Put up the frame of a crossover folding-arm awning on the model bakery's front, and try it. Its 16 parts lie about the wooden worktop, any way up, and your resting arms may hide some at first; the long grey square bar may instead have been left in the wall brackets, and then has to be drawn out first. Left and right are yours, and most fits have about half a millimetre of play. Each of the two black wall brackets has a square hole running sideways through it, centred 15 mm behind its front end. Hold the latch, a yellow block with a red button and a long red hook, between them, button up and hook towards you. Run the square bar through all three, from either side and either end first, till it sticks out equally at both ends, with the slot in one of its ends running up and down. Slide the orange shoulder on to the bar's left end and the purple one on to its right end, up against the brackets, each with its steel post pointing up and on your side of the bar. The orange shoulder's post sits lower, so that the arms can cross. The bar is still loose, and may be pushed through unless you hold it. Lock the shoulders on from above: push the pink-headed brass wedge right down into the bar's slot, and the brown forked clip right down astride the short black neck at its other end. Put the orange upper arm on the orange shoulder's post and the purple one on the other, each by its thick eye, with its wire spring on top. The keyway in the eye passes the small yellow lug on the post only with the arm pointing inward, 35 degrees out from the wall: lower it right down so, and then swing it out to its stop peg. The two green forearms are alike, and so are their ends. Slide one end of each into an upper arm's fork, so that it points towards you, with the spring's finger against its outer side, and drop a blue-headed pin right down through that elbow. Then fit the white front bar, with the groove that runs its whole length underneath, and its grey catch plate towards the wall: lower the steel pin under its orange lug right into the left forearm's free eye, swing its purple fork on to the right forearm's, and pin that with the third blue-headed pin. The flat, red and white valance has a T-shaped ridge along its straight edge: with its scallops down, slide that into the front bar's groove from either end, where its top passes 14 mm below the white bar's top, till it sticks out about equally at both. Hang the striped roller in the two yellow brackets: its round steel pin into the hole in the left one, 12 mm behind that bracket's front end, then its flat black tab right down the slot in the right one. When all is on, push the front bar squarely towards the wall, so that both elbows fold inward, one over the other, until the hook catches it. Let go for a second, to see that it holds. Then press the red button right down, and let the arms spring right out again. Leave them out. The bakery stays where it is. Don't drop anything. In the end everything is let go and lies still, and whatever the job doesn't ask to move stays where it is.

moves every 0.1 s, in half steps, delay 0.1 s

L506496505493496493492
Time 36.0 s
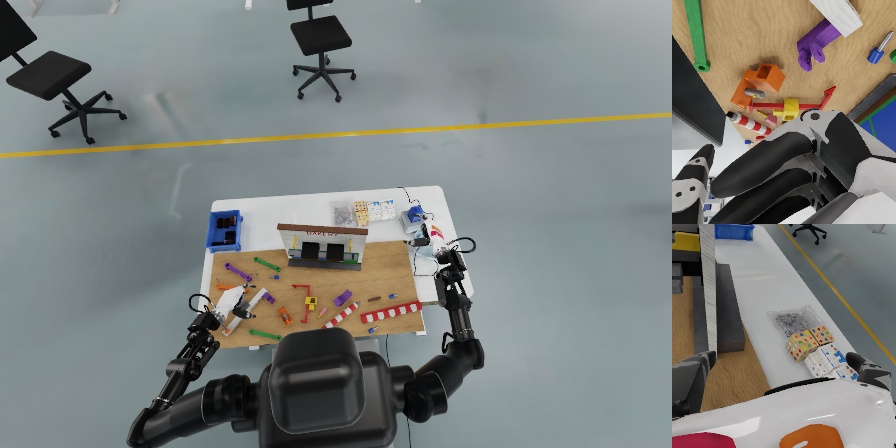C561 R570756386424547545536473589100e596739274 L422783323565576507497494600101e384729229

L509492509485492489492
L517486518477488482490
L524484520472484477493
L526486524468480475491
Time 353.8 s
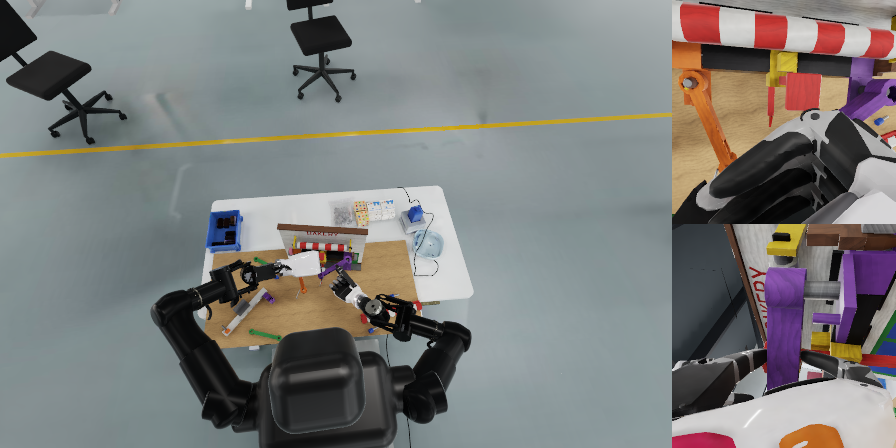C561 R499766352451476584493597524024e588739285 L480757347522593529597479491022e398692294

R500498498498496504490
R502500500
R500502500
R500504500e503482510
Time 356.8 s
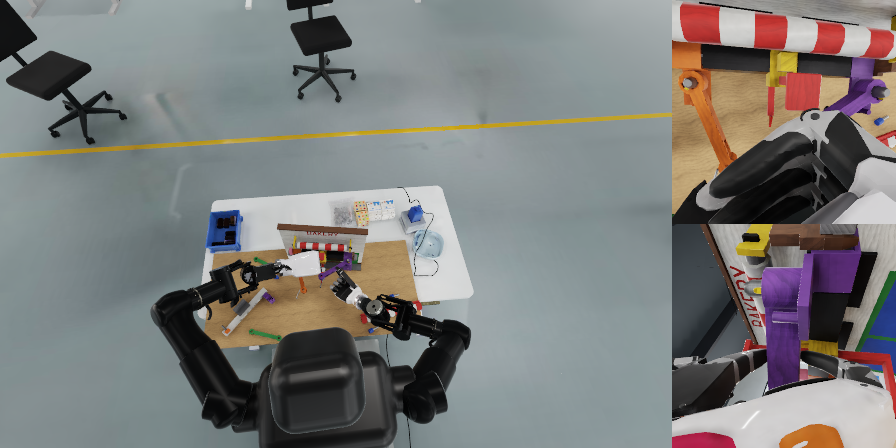C561 R500772352450476583492597524024e588738286 L480757347522593529597479491022e398692294

hold
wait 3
R500504500500504498490
R500504500502508498490
R500502500500510502490
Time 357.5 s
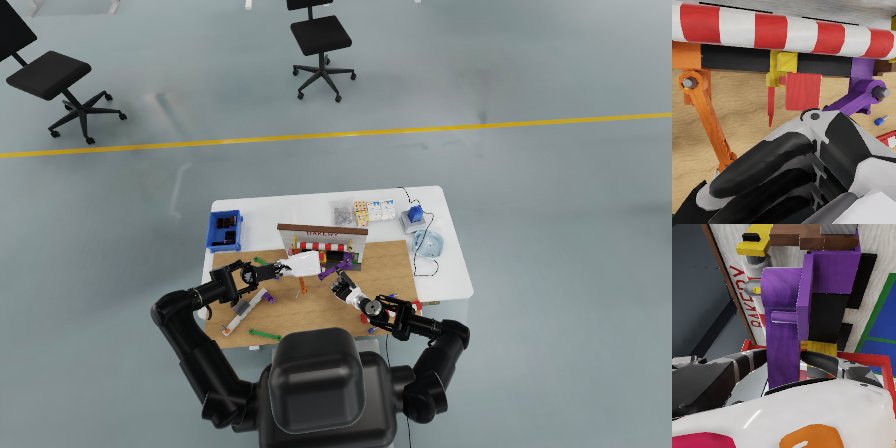C561 R499772353451475584494597525024e587738286 L480757347522593529597479491022e398692294

R500502500500510504490
R502502496498498502490
R505502494496486500490
R505502494496482496490
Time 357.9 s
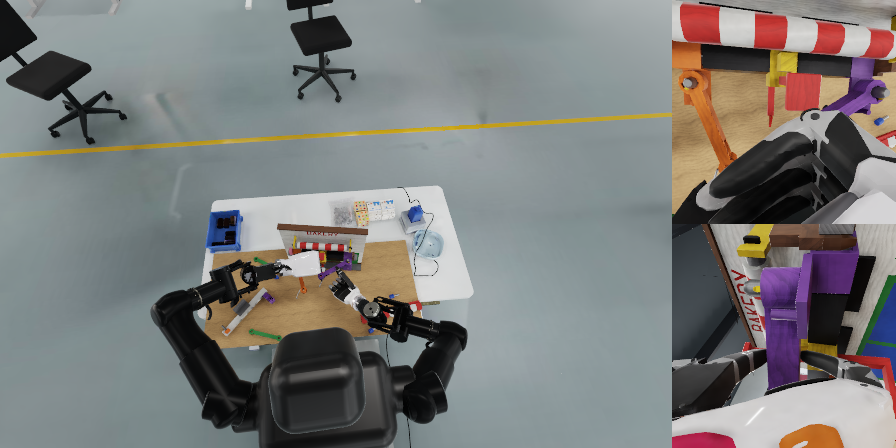C561 R499772352453475584493597524024e587739286 L480757347522593529597479491022e398692294

R505502494499482494490
R502502498500492496490
R500502502502504500490
R498502504502510502490
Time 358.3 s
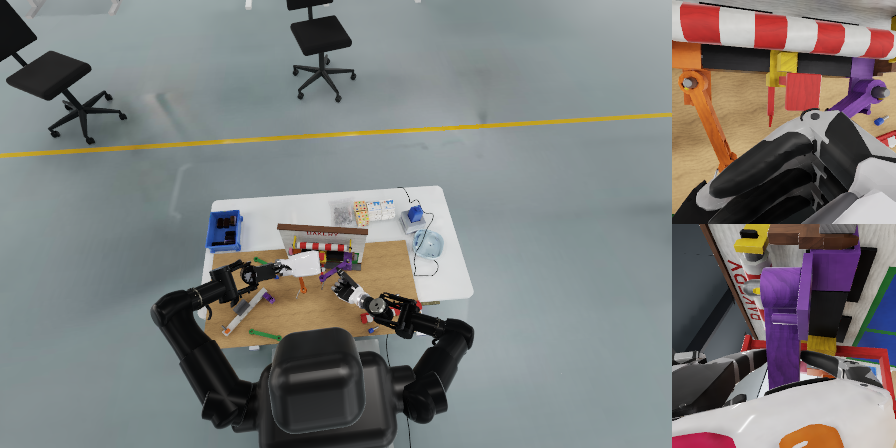C561 R500772352445477580493597523024e589736286 L480757347522593529597479491022e398692294

R496502504500510502490
hold
hold
hold
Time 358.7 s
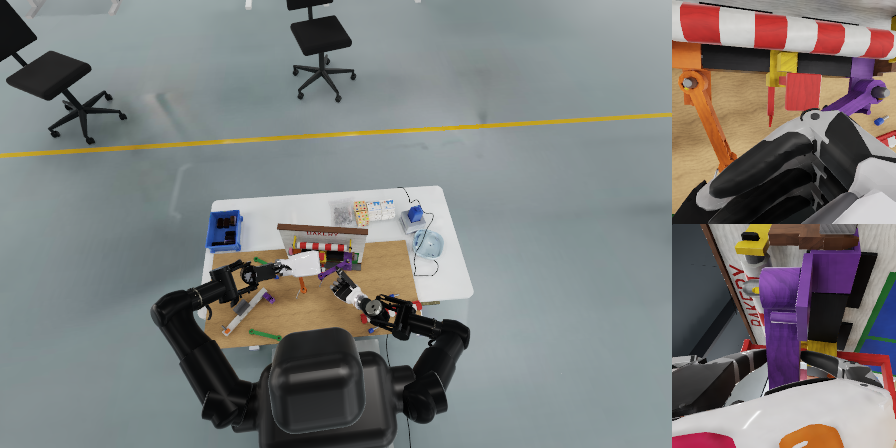C561 R499772352450476583493597524024e588738286 L480757347522593529597479491022e398692294

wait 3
R502498498496498504490
R502494500491494509490
R502496498493492509490
R502496500495494508490
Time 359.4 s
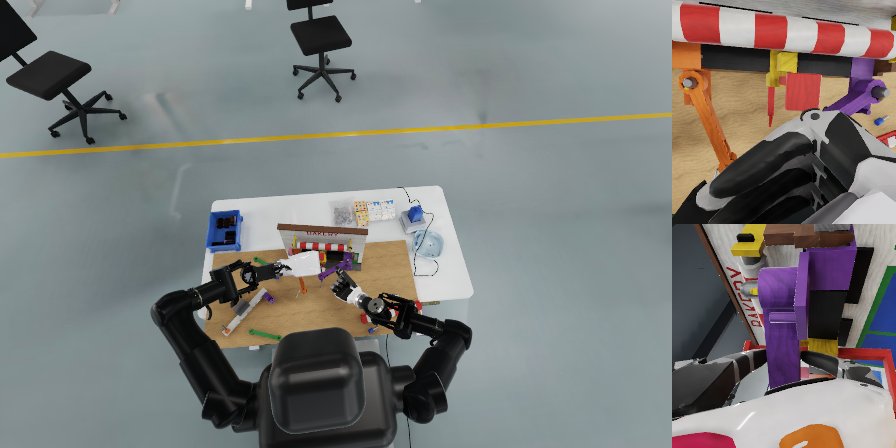C561 R500772352448477582489597520024e589737286 L480757347522593529597479491022e398692294

R502498500498496504490
R502500500500496502490
R502502502502500498490
R500502504504504496490
